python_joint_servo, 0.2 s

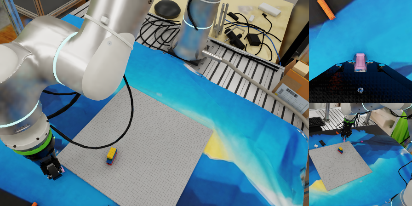R joints -1 -52 0 77 2 38 20, 741 -108 16, 0 0 -100, -40 -92 0, 15. Camera 845 200 689, -57 -22 -79, -48 87 10
arm.servo_j([-0.016, -0.902, 0.003, 1.347, 0.038, 0.667, 0.357])
arm.gripper.move(0.015)

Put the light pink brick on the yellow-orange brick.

arm.servo_j([-0.016, -0.891, 0.003, 1.350, 0.037, 0.660, 0.357])
arm.gripper.move(0.004)
